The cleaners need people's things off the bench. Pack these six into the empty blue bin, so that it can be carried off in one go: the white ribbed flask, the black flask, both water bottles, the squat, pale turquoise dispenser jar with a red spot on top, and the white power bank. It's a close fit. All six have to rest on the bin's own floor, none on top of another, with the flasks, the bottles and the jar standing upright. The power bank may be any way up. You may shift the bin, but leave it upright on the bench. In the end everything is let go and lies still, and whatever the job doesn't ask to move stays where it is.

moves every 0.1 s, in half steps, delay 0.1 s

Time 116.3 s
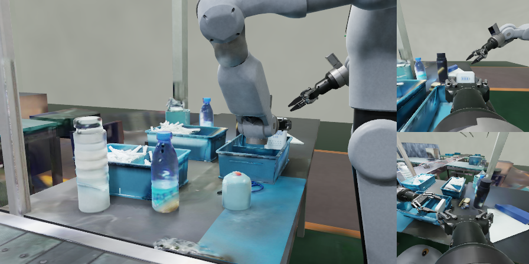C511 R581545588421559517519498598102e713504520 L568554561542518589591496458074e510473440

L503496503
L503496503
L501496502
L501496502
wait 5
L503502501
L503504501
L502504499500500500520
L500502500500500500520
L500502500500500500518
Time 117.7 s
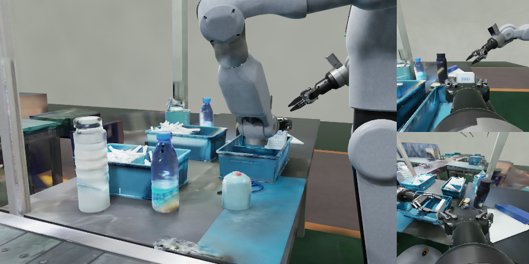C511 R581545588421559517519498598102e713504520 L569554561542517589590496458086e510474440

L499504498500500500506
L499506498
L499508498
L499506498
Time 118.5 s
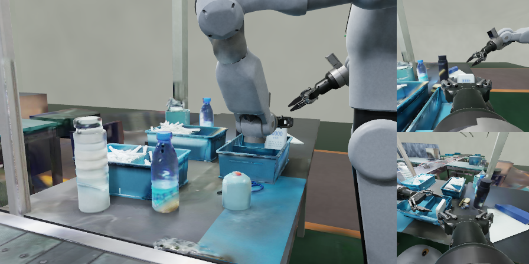C511 R581545588421559517519498598102e713504520 L566550557542516589591497458093e509470436

L475470443496496500500
L470472445494492500500
L464478447491488499500
L459482450490486497500e504474419
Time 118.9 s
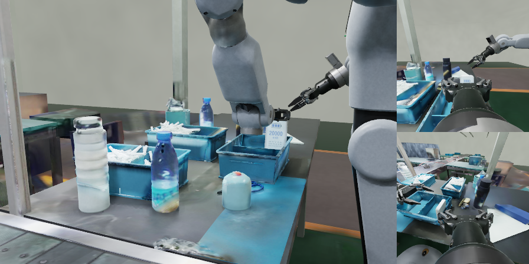C511 R581545588421559517519498598102e713504520 L560543547539518590592496461093e508462424

L455484451490484497500e510478416
L454482454490484497500
L454482454490484497500
L453486452490484497500
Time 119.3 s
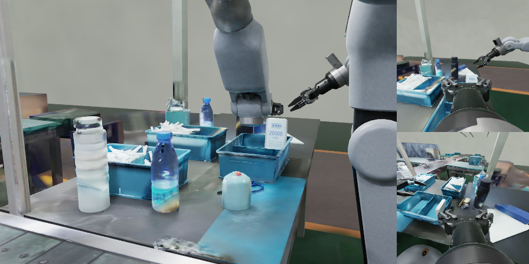C511 R581545588421559517519498598102e713504520 L550539538528523593596493472093e509456409

L455486451490484497500
L456484453490484497500
L456484453490484497500e532480423
L454484454490484497500e536484421
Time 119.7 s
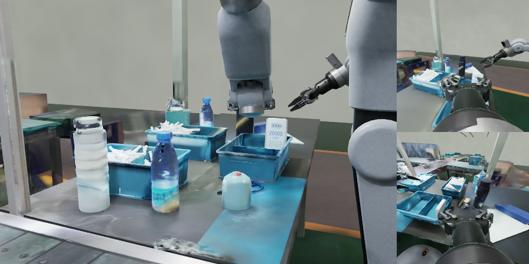C511 R581545588421559517519498598102e713504520 L540535529518529594598491484093e514449396

L452484454490484497500
L454484454490486497500
L453486452490484497500
L451486453491484499500
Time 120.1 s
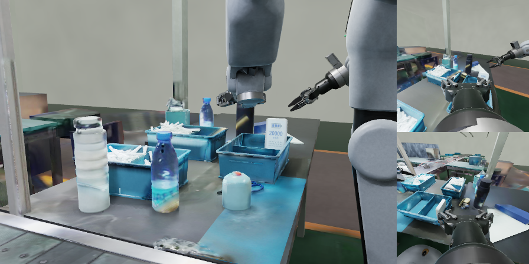C511 R581545588421559517519498598102e713504520 L528531518506535593599489498093e522446380

L456488453490486497500
L453490452490486497500
L451492453492484497500
L451492453492484497500e553516443
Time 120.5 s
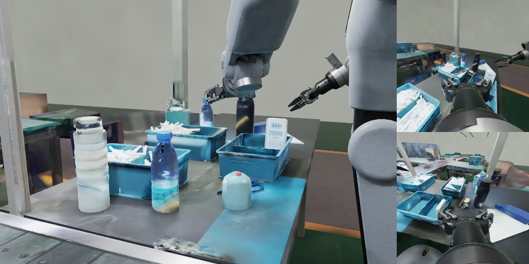C511 R581545588421559517519498598102e713504520 L519528510498540592599488507093e531444370

L453494452492486497500e554520446
L450490455493486498500
L447492454493486498500
L449496452493486498500
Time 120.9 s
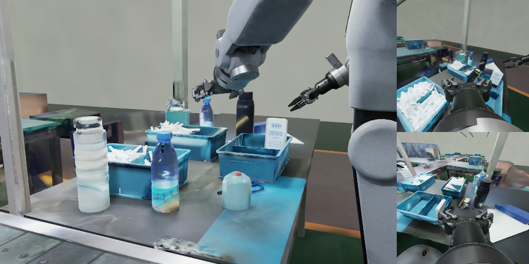C511 R581545588421559517519498598102e713504520 L509526501490544589598488517093e541447360

L446498450492484497500
L446498450492486497500
L445496453493486498500
L442496452493486498500
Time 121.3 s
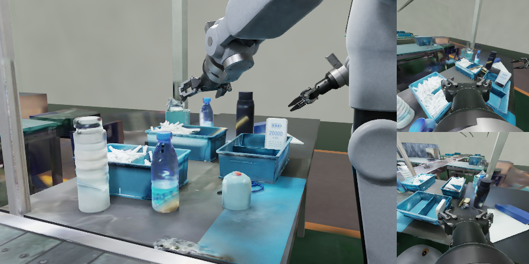C511 R581545588421559517519498598102e713504520 L499525492482549585595488527093e549452354

L446498450493486498500
L443498449493486498500
L444500451493488498500
L444498451493488498500
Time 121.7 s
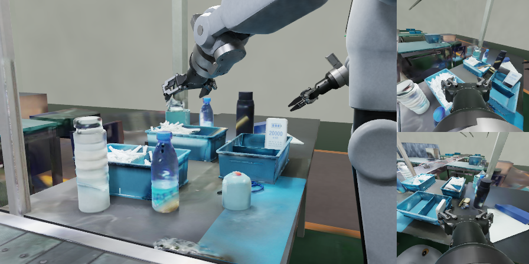C511 R581545588421559517519498598102e713504520 L489523483475553581592488536093e555456350

L443500449493486498505
L443500449493486498505
L445502449493488498505
L445502449493488498500
